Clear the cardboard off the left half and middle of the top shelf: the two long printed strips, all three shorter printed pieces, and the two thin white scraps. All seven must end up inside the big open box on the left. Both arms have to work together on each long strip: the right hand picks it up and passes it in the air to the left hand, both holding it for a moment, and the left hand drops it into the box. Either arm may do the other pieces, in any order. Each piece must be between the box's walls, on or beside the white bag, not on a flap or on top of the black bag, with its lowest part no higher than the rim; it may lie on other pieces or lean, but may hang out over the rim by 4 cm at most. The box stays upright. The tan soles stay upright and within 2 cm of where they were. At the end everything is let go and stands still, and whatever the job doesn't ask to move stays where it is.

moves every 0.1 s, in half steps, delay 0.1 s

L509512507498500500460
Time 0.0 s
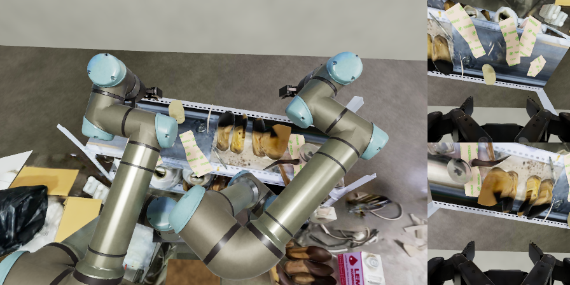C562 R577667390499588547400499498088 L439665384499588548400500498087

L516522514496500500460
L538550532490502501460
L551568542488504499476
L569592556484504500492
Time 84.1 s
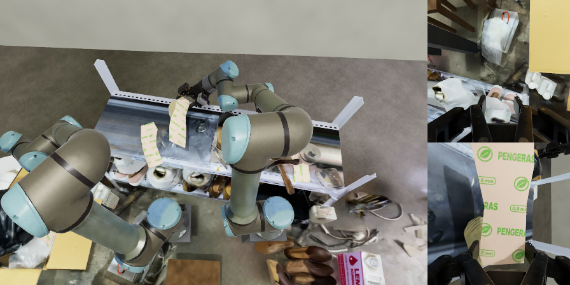C562 R463725427429570504430429510076 L354750347534594499406534500049

R502504498 L621432564500502482500
R502504498 L621432566500500484500
R502504498 L621434568500500482500
L619434568498500482500
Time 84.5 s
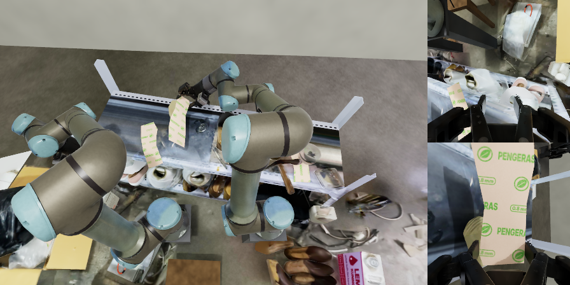C562 R463726427429571504430429511076 L376737359544590499410544501049

L619434570498500482500
L618432574500500484500
L616434577500500484500
L614436577500502482500
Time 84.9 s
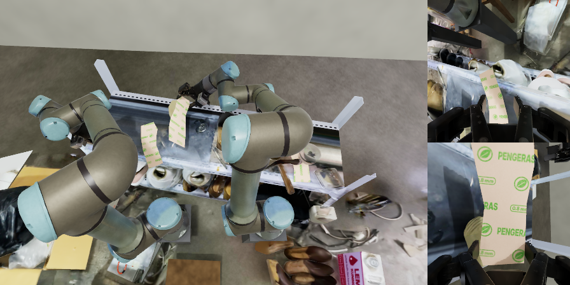C562 R463726427429571504430429511076 L398725373553585498415553501049

L614436577500502482500
L616436577500500482500
L616434579500500484500
L616436579498500482500
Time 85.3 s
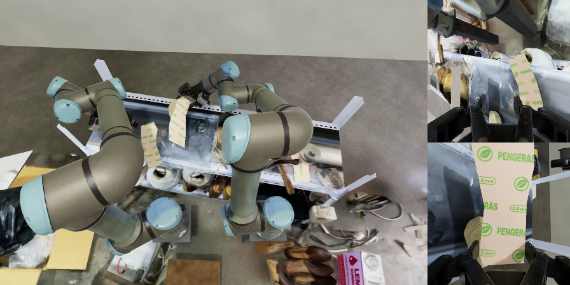C562 R463726427429571504430429511076 L419713387563578498422563501049

L618442574500502484500
L618450572498500484500
L605488550501500488500
L593518533499500492500
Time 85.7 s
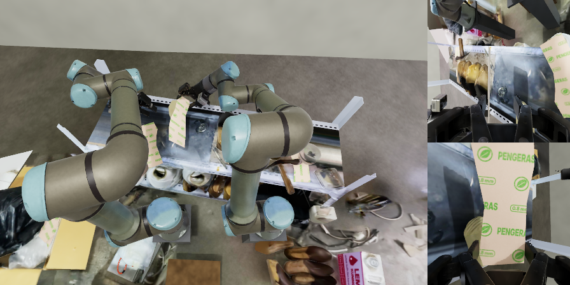C562 R463726427429571504430429511076 L441704400570572497428570502049

L561538509
L543530505
L516518498
L508508499
